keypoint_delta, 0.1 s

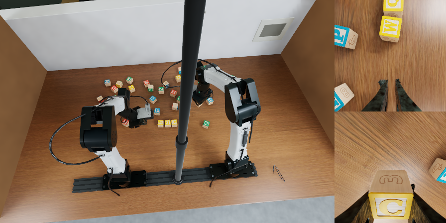R 155 835 545, 0 100 1, 75 -1 67, 30. L -138 867 442, 49 87 6, 12 1 -99, 9. Camera 920, -2 86 51, 100 2 0

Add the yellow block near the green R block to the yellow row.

R450492449526500508472499503 L503497503510494502512494493
